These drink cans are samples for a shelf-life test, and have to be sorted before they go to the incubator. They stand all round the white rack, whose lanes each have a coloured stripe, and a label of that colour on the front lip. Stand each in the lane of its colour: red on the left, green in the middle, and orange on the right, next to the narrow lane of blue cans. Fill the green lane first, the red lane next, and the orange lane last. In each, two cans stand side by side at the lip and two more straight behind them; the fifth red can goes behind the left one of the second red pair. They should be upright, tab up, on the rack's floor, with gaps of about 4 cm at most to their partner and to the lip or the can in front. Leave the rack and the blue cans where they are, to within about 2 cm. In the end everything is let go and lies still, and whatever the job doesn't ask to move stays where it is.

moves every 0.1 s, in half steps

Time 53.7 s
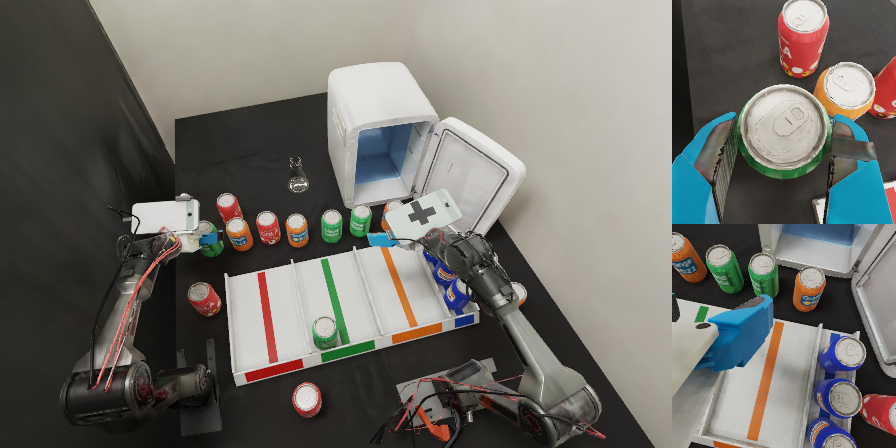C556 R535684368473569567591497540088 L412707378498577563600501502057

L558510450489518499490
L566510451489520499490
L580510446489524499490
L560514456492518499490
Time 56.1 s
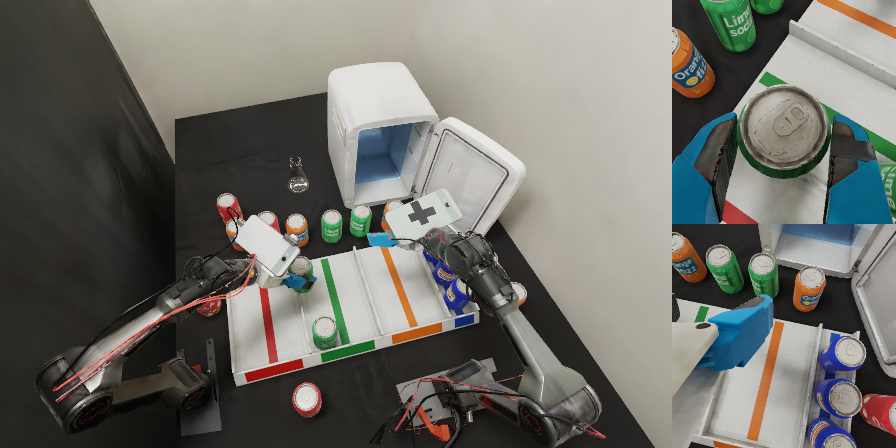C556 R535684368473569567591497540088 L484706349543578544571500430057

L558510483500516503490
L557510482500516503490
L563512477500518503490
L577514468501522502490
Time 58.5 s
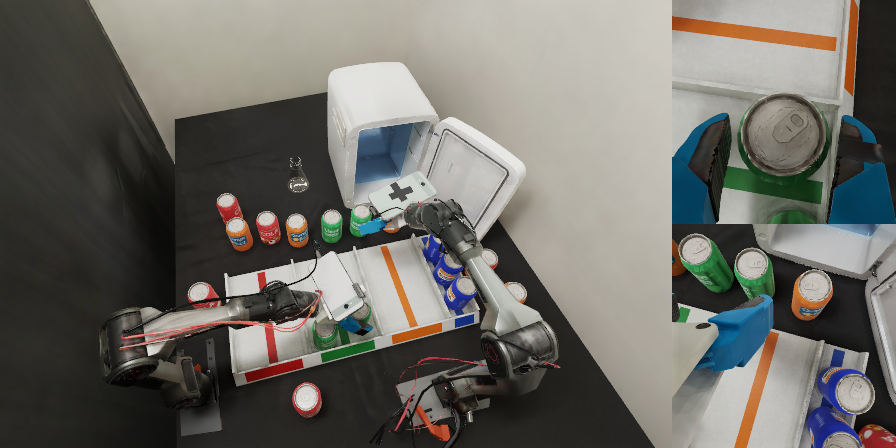C556 R530699386473579556589497546088 L521720327558578525540500408066

R487536558490494500500 L451530472492502516500
R489538554489492499500 L451516472492502516500
R491538547489492499500 L450496475494502515500
R493536541489492499500 L452482477494500512500
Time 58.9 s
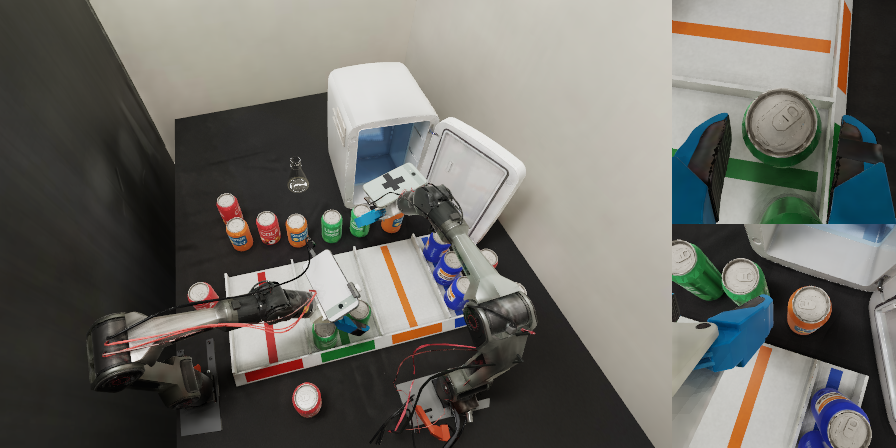C556 R528706395472582551587499550088 L519714325559577525540500408066

R495530532492494499500 L457478480496500511500
R496518518494496499500 L466482486494500512508
R498508507 L471496489494500515508
L473506491494500515500
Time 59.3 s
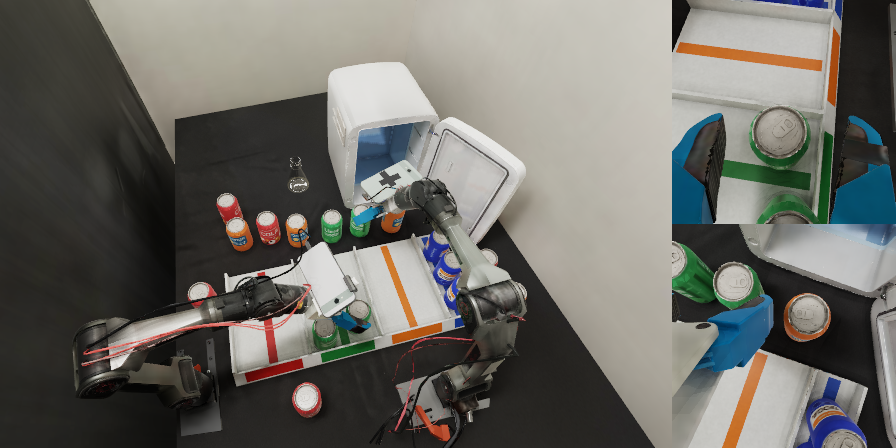C556 R528709398472583549586499552088 L519703324562574526539500408074

L474514490494500515500
L473520491493500518500
L473526491493500518500
L473528491493500518500
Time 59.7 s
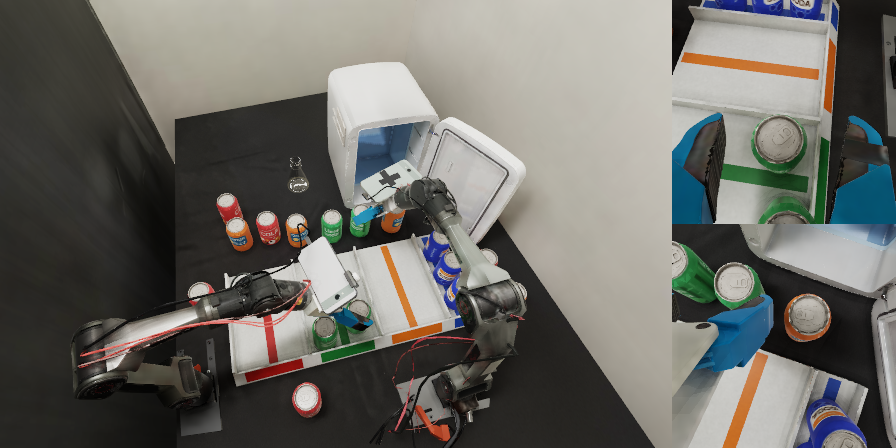C556 R527709398472583548585499552088 L519698324562574526539499408074

L471532492493498518500
L472532494493498518500
L474532492494498515500
L474536492495500516500
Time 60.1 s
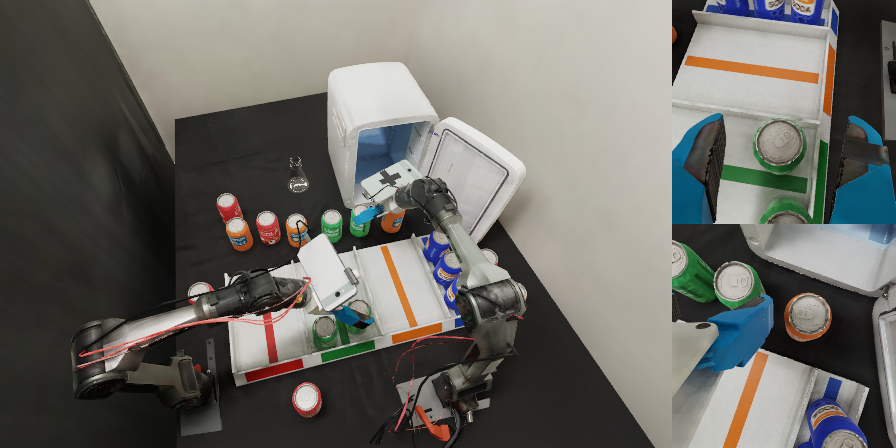C556 R527709398471583548585500552088 L520696325562574526540499408074

L473542491493500518500
L473544491493500518500
L471548492493500518500
L471550492493500518500
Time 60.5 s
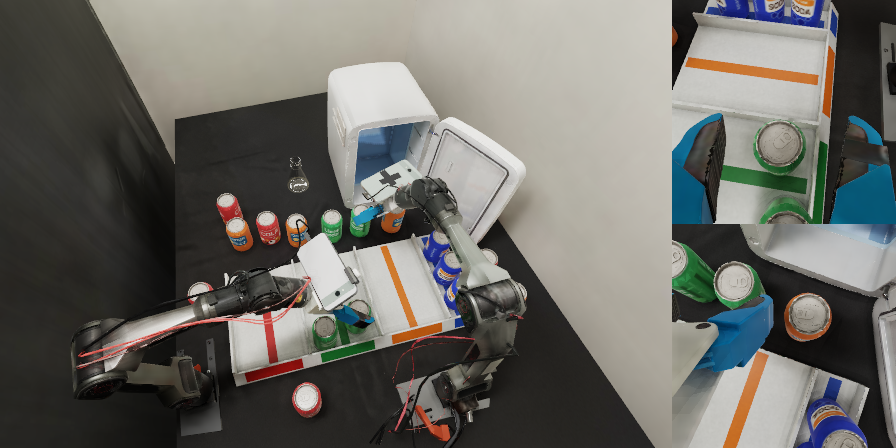C556 R527709398471583548585500552088 L519695325562574526540499408074

L471550492493500518500
L477544493495500516500
L484536495497500512500
L489528499496500508500
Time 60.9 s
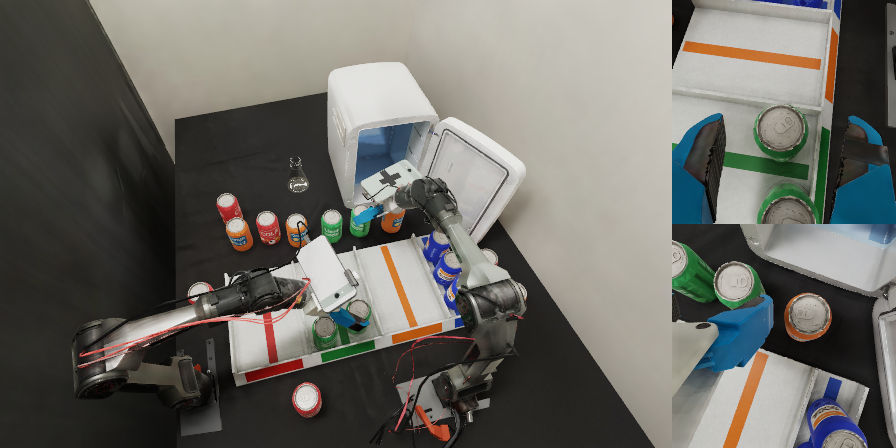C556 R527709398471583548585500552088 L517699324558578525540500408074

L494518499
L499510498
L502502496
hold
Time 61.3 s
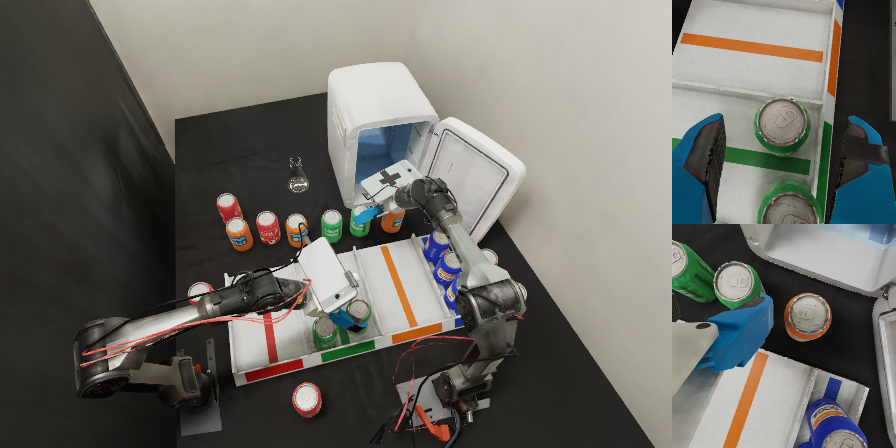C556 R527709398471583548585500552088 L516701324557579524540500408074

hold
hold
hold
hold
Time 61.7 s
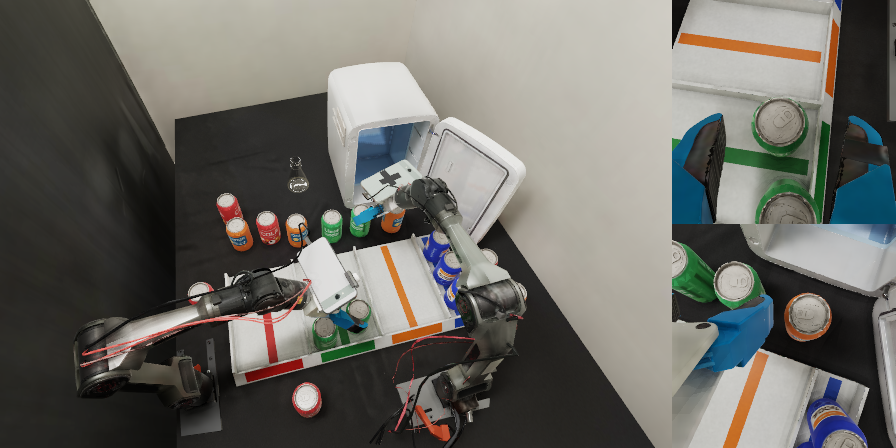C556 R527709398471583548585500552088 L516701323557579524540499408074

hold
R493520513501500502500 L482494519502494499500
R484538528 L463486537502488499500
R478554537 L448482548500482500500
R477564538 L446474547502482499500
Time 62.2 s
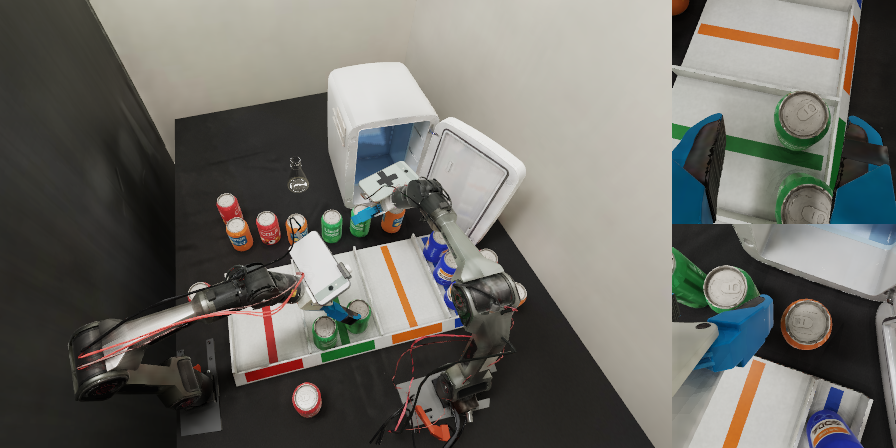C556 R526714403471583548586500551088 L511701329554579527546499411074

R473560534 L446474544502482499500
R472554529 L445474543502482499500
R473542524 L443476541502480499500
R476530518 L443476541503480500500
